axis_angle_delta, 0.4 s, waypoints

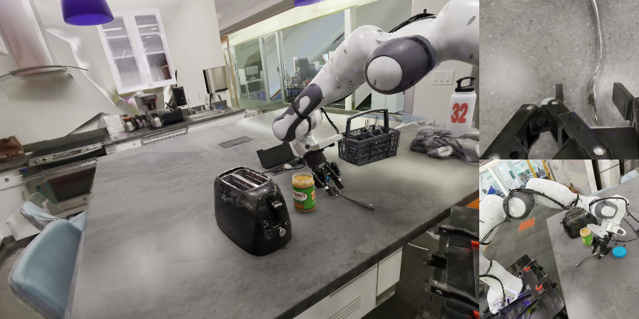R 515 -230 20, -61 16 -77, 26 97 0, 55. Camera 238 582 502, 62 -70 -36, -78 -61 -15

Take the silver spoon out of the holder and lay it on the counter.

position: -0.1 0.0 4.7; rotation: 0.51 -0.84 0.17 0.2; gripper: 5.5
